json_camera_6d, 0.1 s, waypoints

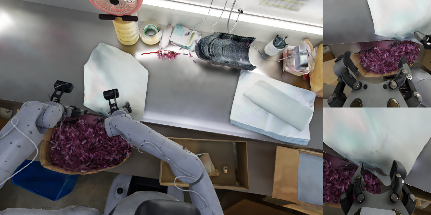R -213 2 1026, -18 -29 94, 96 -25 10, 77. L -411 6 912, -1 -7 100, 98 21 2, 120. Camera 1071, 6 -19 -98
{"right": {"position": [-0.213, 0.002, 1.026], "rotation": [-0.208, -0.925, -0.319, 0.962, -0.252, 0.104], "gripper": 0.077}, "left": {"position": [-0.411, 0.006, 0.912], "rotation": [0.215, -0.974, -0.070, 0.977, 0.214, 0.024], "gripper": 0.120}}

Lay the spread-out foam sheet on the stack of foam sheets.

{"right": {"position": [-0.215, 0.004, 1.032], "rotation": [-0.209, -0.925, -0.316, 0.961, -0.254, 0.107], "gripper": 0.077}, "left": {"position": [-0.411, 0.006, 0.913], "rotation": [0.219, -0.973, -0.066, 0.976, 0.219, 0.020], "gripper": 0.121}}
